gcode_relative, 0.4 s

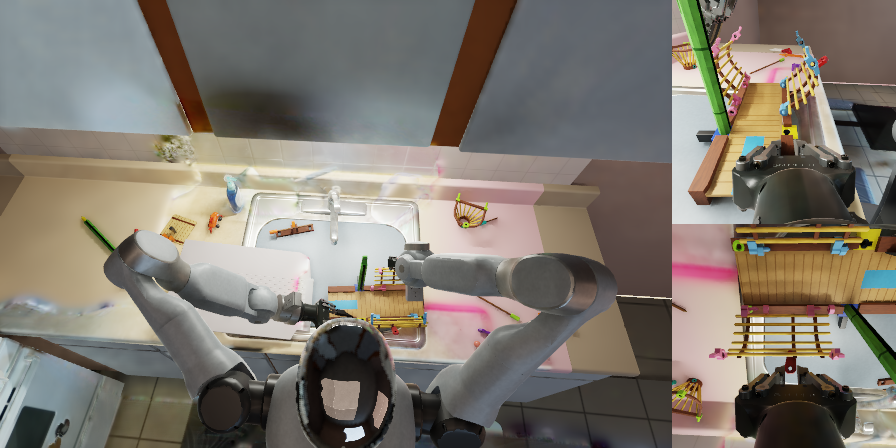R 448 -153 141, 48 5 -88, -9 100 0, 17. L 288 -17 43, 8 -86 -50, -100 -10 0, 19. Camera -95 11 1228, 52 3 -85, 6 -100 1

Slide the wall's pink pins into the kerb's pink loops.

T1 G91 G1 X-0.4 Y5.9 Z-0.1 A-0.1 B0.0 C0.0 S0.0
T2 G91 G1 X0.0 Y0.0 Z0.0 A0.0 B0.0 C0.0 S0.0
